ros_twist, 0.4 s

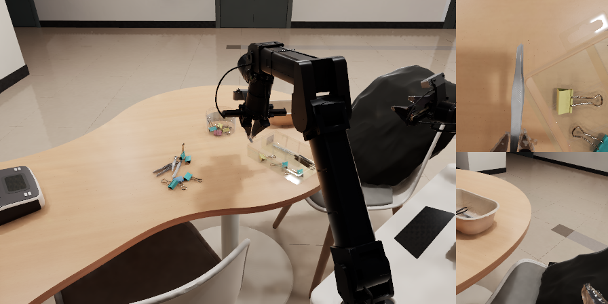R 248 -315 132, 99 -9 -13, -8 -99 6, 88. L 466 110 92, 23 -6 -97, -50 -86 -7, 7. Camera -119 709 565, 63 -56 -53, -66 -75 0

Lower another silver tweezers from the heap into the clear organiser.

right_twist: {linear: {x: 0.000, y: 0.000, z: 0.000}, angular: {x: 0.00, y: 0.00, z: 0.00}}
right_gripper: {position: 0.088}
left_twist: {linear: {x: -0.046, y: -0.099, z: 0.000}, angular: {x: 0.05, y: 0.00, z: 0.48}}
left_gripper: {position: 0.000}
